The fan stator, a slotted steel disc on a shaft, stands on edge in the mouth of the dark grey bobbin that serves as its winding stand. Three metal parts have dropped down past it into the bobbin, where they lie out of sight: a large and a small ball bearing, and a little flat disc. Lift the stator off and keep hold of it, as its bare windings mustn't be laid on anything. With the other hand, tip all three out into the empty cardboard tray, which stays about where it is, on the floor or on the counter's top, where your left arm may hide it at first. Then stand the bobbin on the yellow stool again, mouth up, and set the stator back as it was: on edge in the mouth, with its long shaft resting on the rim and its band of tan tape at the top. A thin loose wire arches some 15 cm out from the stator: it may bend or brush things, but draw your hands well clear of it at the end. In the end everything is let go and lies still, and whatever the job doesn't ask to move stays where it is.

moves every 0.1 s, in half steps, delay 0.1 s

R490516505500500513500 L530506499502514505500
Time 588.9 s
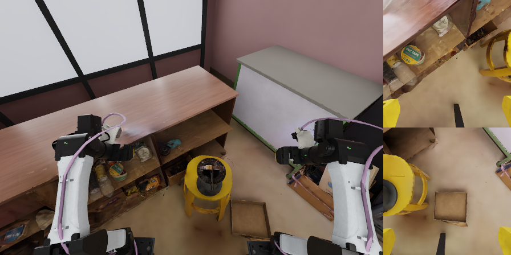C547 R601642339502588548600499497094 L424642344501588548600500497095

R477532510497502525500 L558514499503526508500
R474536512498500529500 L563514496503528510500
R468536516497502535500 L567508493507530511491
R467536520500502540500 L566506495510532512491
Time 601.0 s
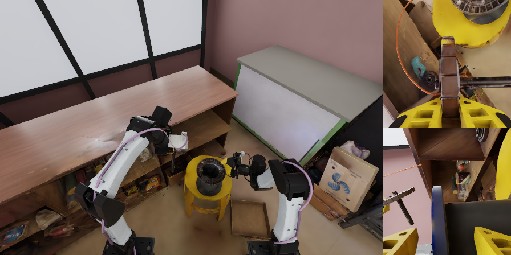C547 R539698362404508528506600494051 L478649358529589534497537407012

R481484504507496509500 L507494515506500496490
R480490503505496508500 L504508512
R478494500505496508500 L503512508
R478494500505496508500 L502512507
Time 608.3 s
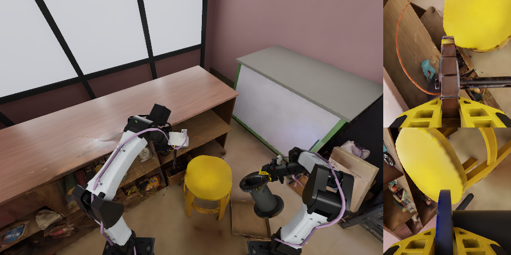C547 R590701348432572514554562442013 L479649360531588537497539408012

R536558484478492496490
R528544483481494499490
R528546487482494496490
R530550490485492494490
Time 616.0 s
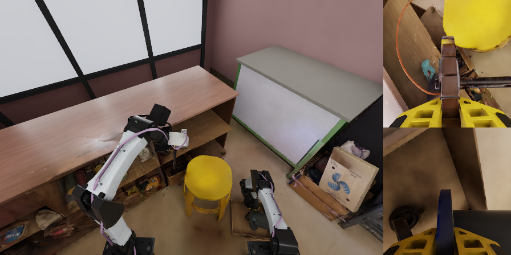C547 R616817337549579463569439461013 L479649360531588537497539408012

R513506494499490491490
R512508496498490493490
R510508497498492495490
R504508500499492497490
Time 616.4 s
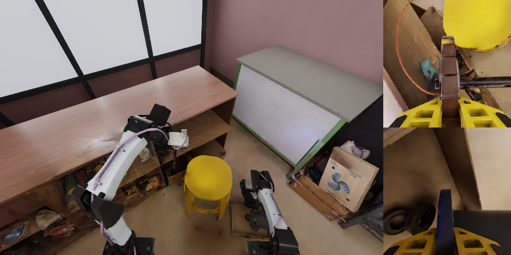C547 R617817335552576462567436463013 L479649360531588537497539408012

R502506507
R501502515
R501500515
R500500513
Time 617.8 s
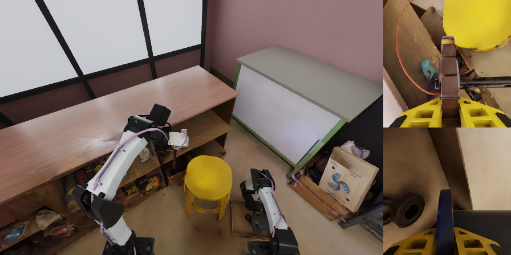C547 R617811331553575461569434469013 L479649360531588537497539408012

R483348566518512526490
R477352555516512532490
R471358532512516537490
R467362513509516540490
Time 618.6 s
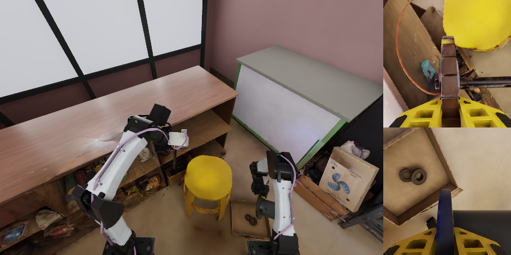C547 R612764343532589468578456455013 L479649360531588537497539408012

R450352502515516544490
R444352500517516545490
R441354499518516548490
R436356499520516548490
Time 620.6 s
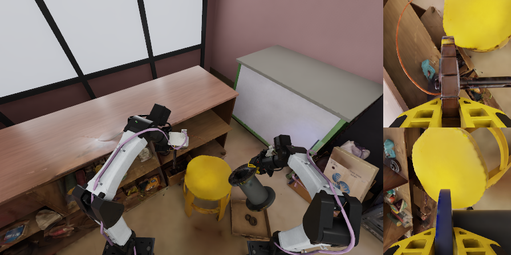C547 R570683350444579527559560446013 L479649360531588537497539408012

R395404559556490572490
R399402558556486572490
R406402552557482569490
R411400548558480567490
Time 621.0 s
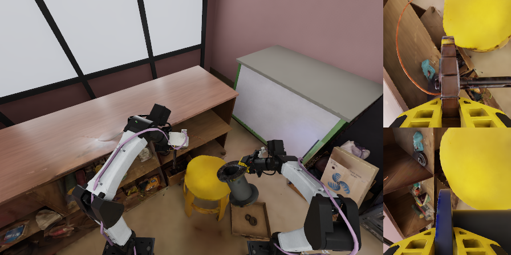C547 R558684355429560537542578453013 L479649360531588537497539408012

R418402542558476562490
R420406536555472559490
R426412532553470557490
R429420524552466554490
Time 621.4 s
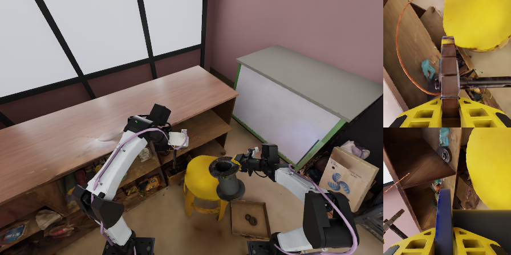C547 R550684359421545542530588463013 L479649360531588537497539408012

R432422515552464550490
R434422509554462548490
R437422502556458545490
R440428494557456543490
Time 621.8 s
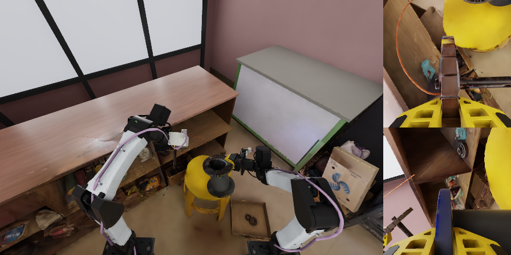C547 R542688364413528542516594471013 L479649360531588537497539408012

R447438488556456538490
R451448482556456534490
R462464475551460528490
R472468472549464523490
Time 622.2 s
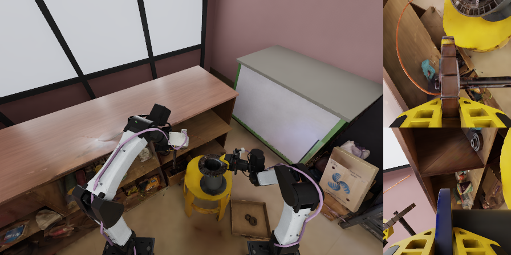C547 R537694366408515537507597479013 L479649360531588537497539408012

R479464471546468520490
R483466472541472516490
R486474474534474511490
R488480476531476509490
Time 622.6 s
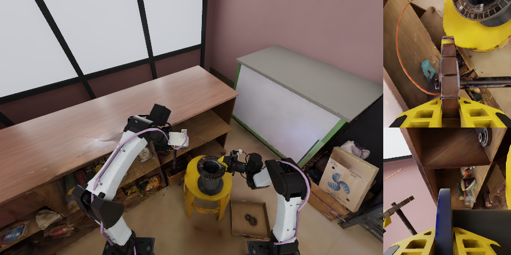C547 R535696366406507533503599488013 L479649360531588537497539408012

R490486477525478507490
R489490479521480506490
R491494478518482504490
R491500479515482506490
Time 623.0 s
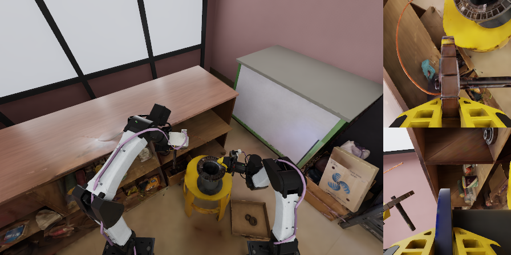C547 R535696365405504531502600493013 L479649360531588537497539408012

R491506479513484505490
R493506480511484504490
R493504480509486504490
R494504481507486503490
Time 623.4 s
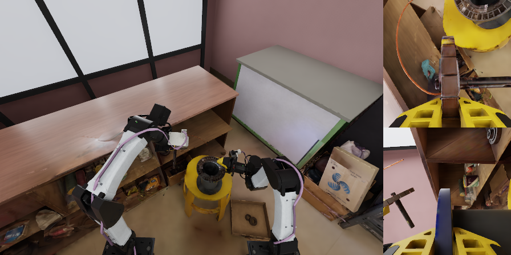C547 R534696365405502530501600497013 L479649360531588537497539408012

R494504481506486502490
R494504481506486502490
R494504483504486501490
R494502483504488501490
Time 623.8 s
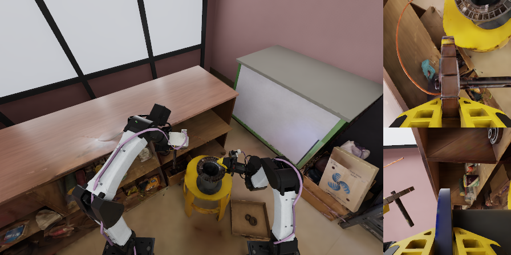C547 R534696365404501528500600499013 L479649360531588537497539408012

R496502483502490501490
R496502483500490500490
R497502486500492500490
R497502486500492500490
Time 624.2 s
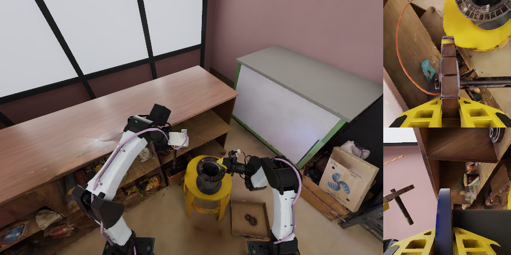C547 R534697364404500528500600500013 L479649360531588537497539408012

R497502486500492500490
R498502489500492500490
R498502489500492500490
R498502489500494500490
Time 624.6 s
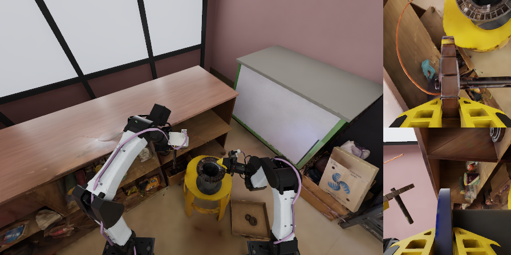C547 R534697364404500527500600500013 L479649360531588537497539408012

R499502491
R500502494
R500502496
R500502496
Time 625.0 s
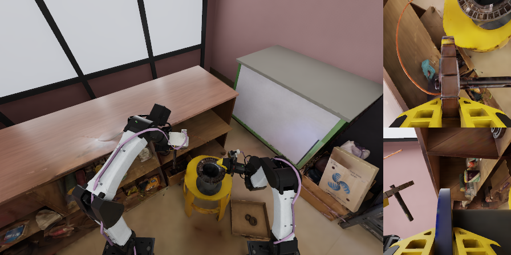C547 R534696363403500525500600500013 L479649360531588537497539408012

R502500501498500499536
R504500506498500499536
R503498510500500500529
R504488517506504500500
R513482518509506499500
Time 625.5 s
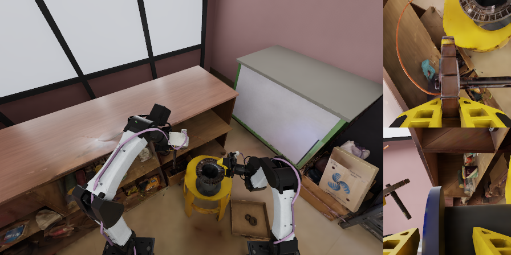C547 R534699362403502522501600495050 L479649360531588537497539408012

R521478519510510497500
R538474512508514490500
R553468507508518486500
R567458508511522483500
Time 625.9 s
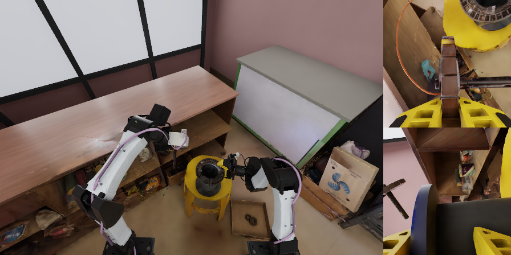C547 R536701359403506523504599489050 L479649360531588537497539408012

R572456514514522480500
R572460514513522477500
R571466510511520476500
R566470506508518478500 L528506494
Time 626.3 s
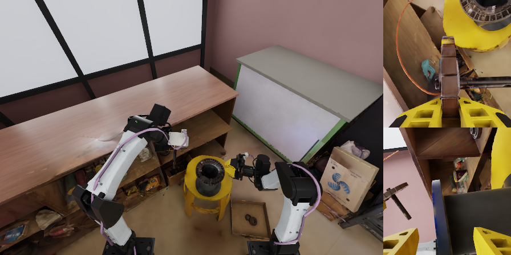C547 R545697359405513530510599488050 L479649360531588537497539408012

R561476504508516479500 L557512485
R552478503508514479500 L575516481
R552474505510512480500 L589520480
R554468510512512481500 L588526488500494500490
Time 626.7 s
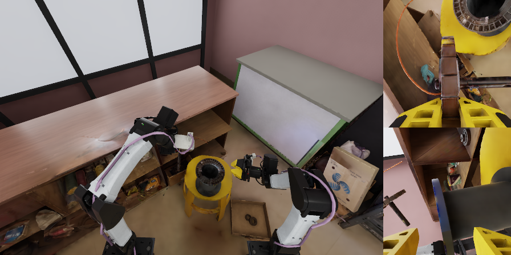C547 R554696356408521533516597483050 L489649355533588535493539408012

R555462514514512480500 L579532500499490502490
R556458515516510480500 L579538506499488502490
R555456512514510480500 L582540510501486503490
R555458512514510480500 L582532510504486501490
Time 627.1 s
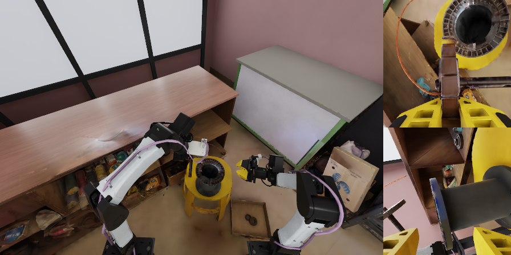C547 R561694355410526536520596480050 L502653350532589533492537408012

R564454505514512480500 L584528508506488500490
R576452503514514480500 L586526509507488498490
R574452502514514480500 L573520515508488497490
R577448499513516482500 L559534518508488497490
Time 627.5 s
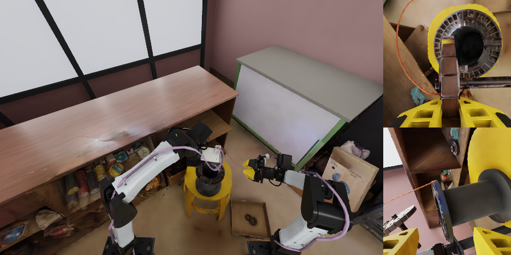C547 R570691354414529541522595478050 L515658346532589532491536407012

R577446493512518481500 L543546521509486499490
R580444492512520481500 L535554522508488501490
R561450497513514482500 L521552523507488503490
R551456500512512481500 L511538521507490505490
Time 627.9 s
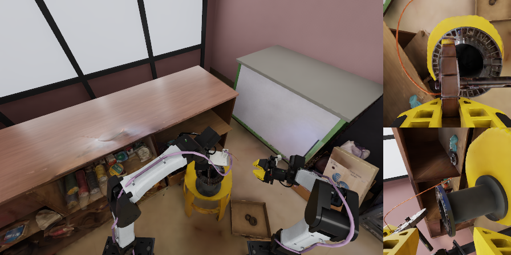C547 R579687352418531548521595476050 L520662346533588533494537407012

R547460501511510483500 L509524522507490503490
R551458500511512483500 L508516524507490503490
R551456502513510482500 L509516522507492503490
R542458503513508482500 L505518521505492504490
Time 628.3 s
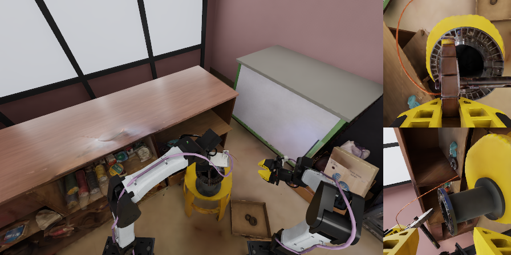C547 R584685351420532551520594473050 L520664346533588534495538408012

R535462503513506482500 L504518517505494504490
R533464504513506482500 L502516511503496503490
R533464504513506482500 L500508506
R535462505514508480500
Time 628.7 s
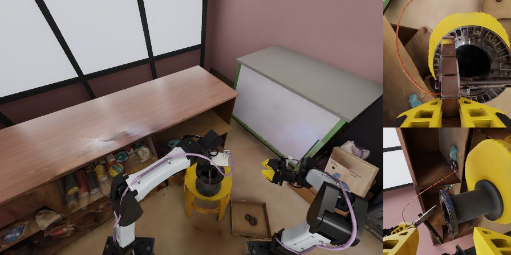C547 R587683350421532553520594473050 L521666349531588537497539408012

R535462505514506480500
R528464506513506482500
R523468507512504481500
R519472507512502481500
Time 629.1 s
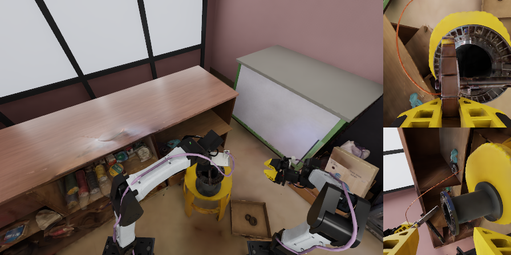C547 R590682350423532555520594473050 L521667349530588537497540408012

R519472507512502481500
R521472508513502482500
R520474510513504482500
R517478506511504483500
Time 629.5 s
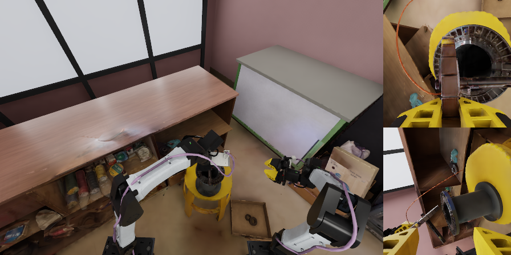C547 R591680350424533556522594475050 L521667349530588537497540408012

R511486504507502488500
R509496505503502493500
R505502504
R502506501
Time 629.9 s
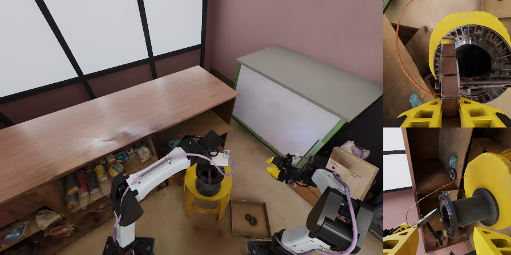C547 R592678351426535557527594478050 L521667349530588537497540408012

hold
hold
hold
hold
